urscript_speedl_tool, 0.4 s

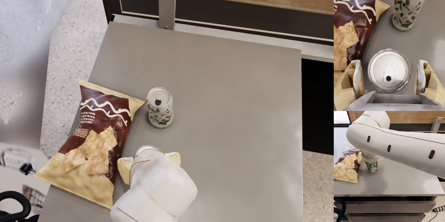R -35 676 231, -7 82 56, 99 0 12, 103. Camera 752, 1 89 46, 100 -1 0

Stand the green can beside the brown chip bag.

speedl(in_tool([0.025, 0.006, -0.184, 0.00, -0.01, -0.01]), a=5)
rq_move(89)
